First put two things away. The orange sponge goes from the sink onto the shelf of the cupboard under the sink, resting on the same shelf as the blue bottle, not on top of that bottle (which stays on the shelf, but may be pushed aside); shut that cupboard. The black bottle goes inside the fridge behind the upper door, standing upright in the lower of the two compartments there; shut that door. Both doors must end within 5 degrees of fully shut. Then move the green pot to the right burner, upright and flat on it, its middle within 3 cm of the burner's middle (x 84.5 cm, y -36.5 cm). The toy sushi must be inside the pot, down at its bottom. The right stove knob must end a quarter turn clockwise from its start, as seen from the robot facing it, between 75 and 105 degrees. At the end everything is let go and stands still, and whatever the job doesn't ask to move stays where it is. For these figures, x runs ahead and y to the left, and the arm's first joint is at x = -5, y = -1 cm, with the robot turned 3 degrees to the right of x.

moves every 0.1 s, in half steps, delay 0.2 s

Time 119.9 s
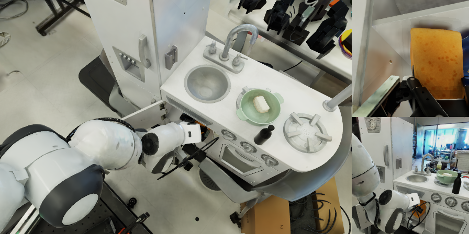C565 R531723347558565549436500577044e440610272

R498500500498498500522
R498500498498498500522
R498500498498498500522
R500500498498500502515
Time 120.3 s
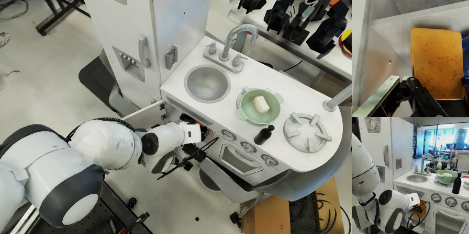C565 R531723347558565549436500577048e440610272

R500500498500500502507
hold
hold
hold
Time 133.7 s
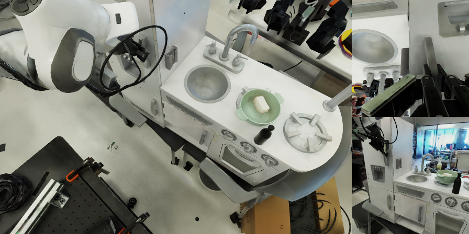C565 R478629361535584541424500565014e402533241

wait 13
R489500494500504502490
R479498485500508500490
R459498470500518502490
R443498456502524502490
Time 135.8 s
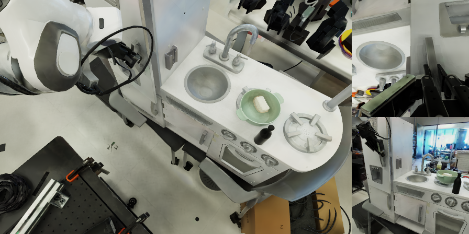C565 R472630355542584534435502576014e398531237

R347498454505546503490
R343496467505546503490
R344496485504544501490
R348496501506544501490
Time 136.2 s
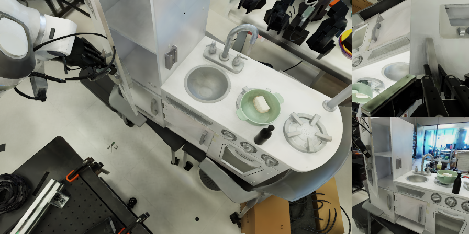C565 R454630345550584520458503591013e392528228

R359496517506542501490
R373496527504542501490
R398496532501538504490
R416496531499532504490
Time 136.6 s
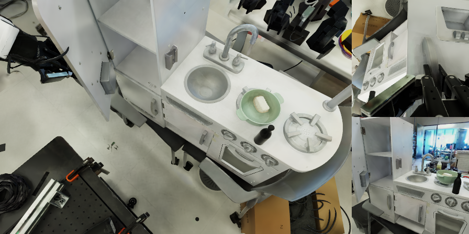C565 R431629343555583509483500598014e387527227

R449496524497520507490
R472496518497510507490
R488496512495502507490
R496496511495498507490
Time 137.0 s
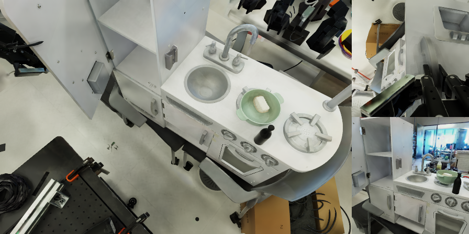C565 R419629346557582501499499600015e385529233

R498496510497498507490
R497496509497498507490
R499496508497496507490
R501496508497496505490
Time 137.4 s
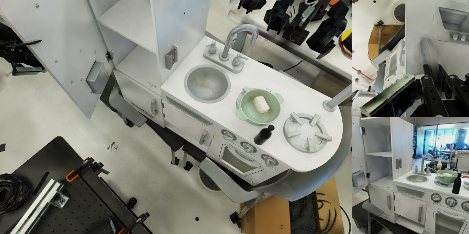C565 R418629346556583500501499600015e385529235

R503496508
R503496508
R503496508
R503496508
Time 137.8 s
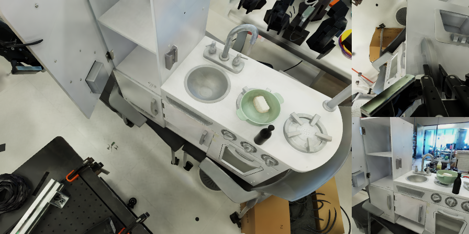C565 R417629346554584499501501600015e385529235

R503496508
R503496508
R503496508502498500531
R503496508502498500531
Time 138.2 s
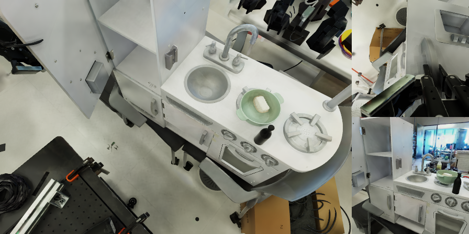C565 R417629346554584499500501600015e385529235

R503496508502498500531
R506504499502502500523
R507514493500502498514
R506518487498502498505
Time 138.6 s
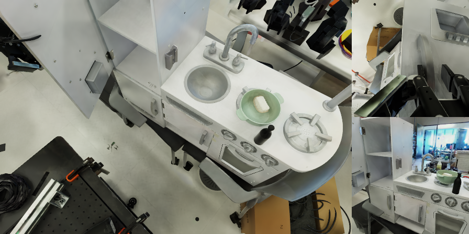C565 R417627349554584501498500600035e385529235

R504518487
R502512490
R502506490
R501502492
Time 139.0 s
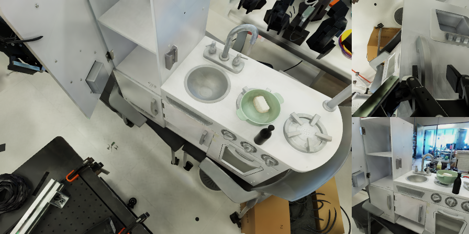C565 R417629348554584500499501600045e385530236

R501498494
R499496496
R500496498
R498496498
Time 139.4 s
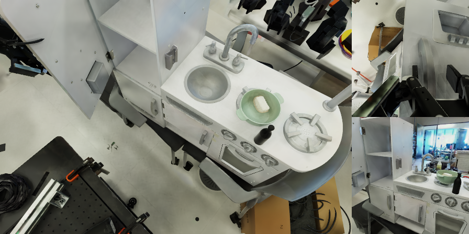C565 R418630348554584499499502600045e385530236

R498496498
R483492496502490502500
R467488495502480502500
R454484479499470506500
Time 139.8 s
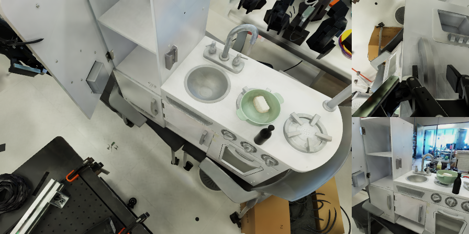C565 R418629348554584500499501600045e385529235

R446478462497462509500
R459474427494462515500
R471474399493466521500
R490476370492474528500
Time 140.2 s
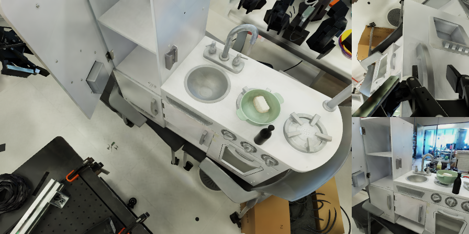C565 R412627346552585508486500599045e385528228

R506478351491478532500
R528480354491480534500
R544484366493482531500
R575488397494480529500
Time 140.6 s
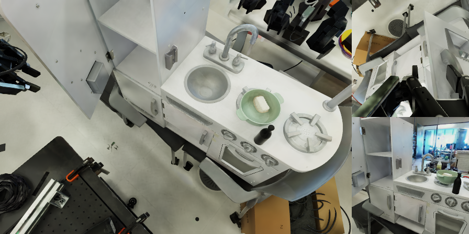C565 R412624329542590509474502597045e384526210

R600492426496478525500
R629498458497480521500
R649504481496484515500
R663510493498490510500
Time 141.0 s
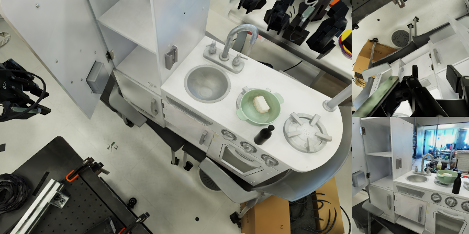C565 R425621313530595510466501594045e386528193

R670514502497498507500
R677514507497504505500
R684516512496508501500
R688518514496510501500
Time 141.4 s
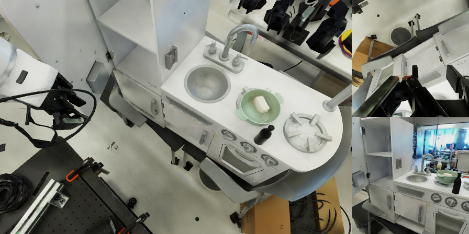C565 R449622309526596512463499593045e389528194

R690518514496512501500
R694518513496512501500
R696518515496512499500
R699520516497512492500
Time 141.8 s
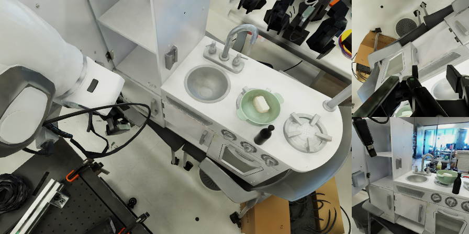C565 R475624306527596511469498595045e393526205

R699522516496512488500
R695526519499514478500
R693528521499514468500
R689532522502516457500
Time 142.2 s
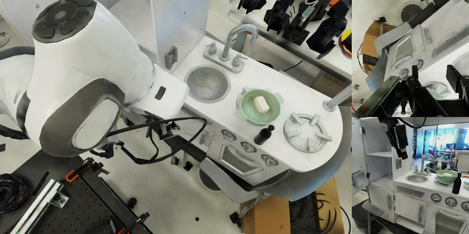C565 R502625305532594509476498597045e399528220

R689532520502518449500
R683530517502518447500
R677528518502518447500
R655522519501516453500
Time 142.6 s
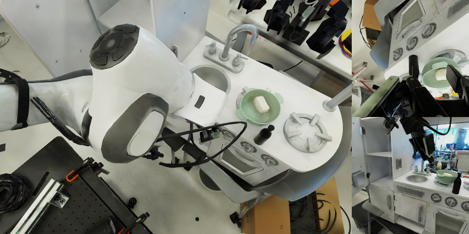C565 R528629305552585510484499599045e407532235

R635518524500514458500
R595508528497508470500
R561500529495504479500
R538494527494502487500
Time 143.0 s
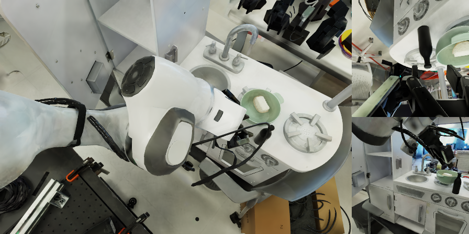C565 R547633304569572507492498600045e413540249

R527488520495500491500
R522488515495500493500
R520490511495500495500
R515496508495500495500
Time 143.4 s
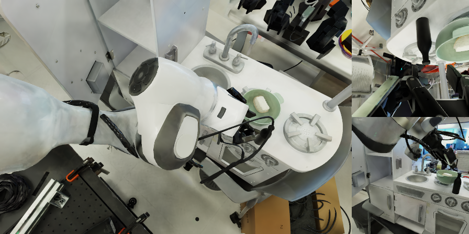C565 R551634307572569506493499600045e414545255

R509500507
R505504503
hold
hold
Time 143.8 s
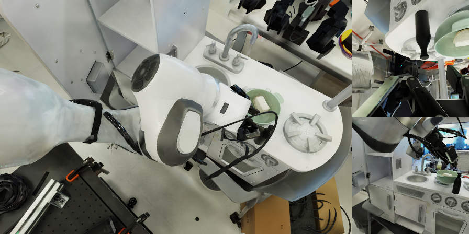C565 R553633308574567505493500600045e414546257

R499498496
R499498496
R497498496
R497500496
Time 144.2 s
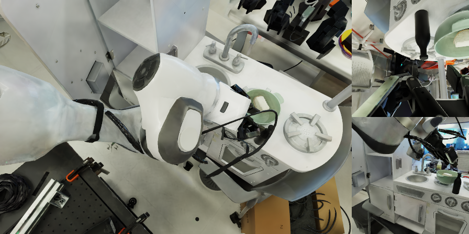C565 R554633308574567505493501600045e414547258

R495500497
R495500497
R495500497
R495500497
R508510499502502502487
R518518499502500502487
R536534501502500502490
R553548502
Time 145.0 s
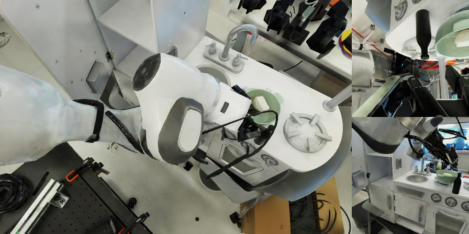C565 R554633308574567504493501600038e415547258

R566556506
R571562512
R565556516
R560548519
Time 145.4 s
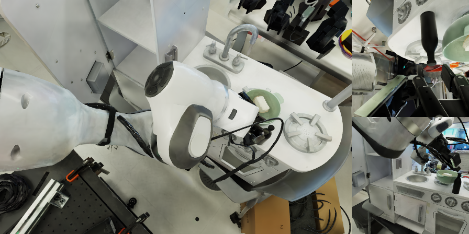C565 R559638306573568503495501600032e419550258

R548536521504494497500
R538526521504494497500
R529516520504494497500
R521510517504494497500
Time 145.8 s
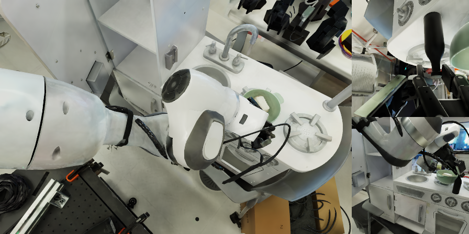C565 R565645306573568502496502600032e425555260

R517508516504494497500
R514510514504494497500
R514510514504494499500
R512510512504494499500
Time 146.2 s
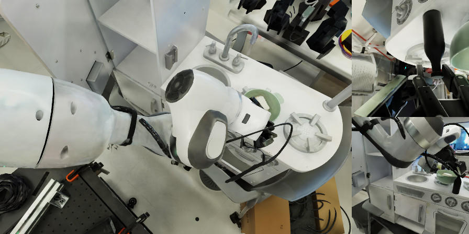C565 R566645306574568502496502600032e426557261

R512510510504494499468
R509506507502496498468
R505504505502498498471
R501500504500500500480
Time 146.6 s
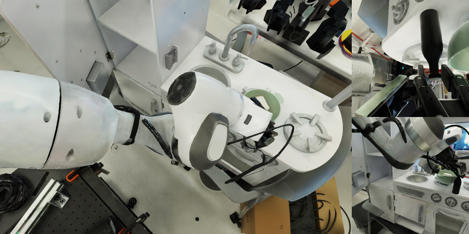C565 R567646307574568504494500600025e427558261

R498500502500500500486
R498500500500500500486
R498500498500500500486
hold
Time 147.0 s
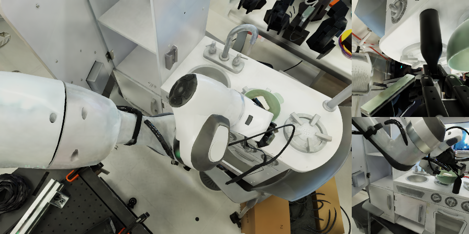C565 R568646308574567505493500600015e428559261

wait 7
R495490497
R495482495
R493470491
R490458489
R488452488
R486454486
R483468484
R481482485
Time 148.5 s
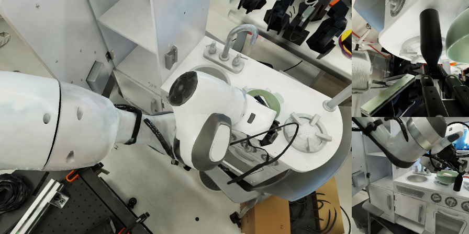C565 R569642308575566506492499600015e427558260

R482490487497502505490
R484494488497502505490
R484494488497502505490
R484494490497502505490
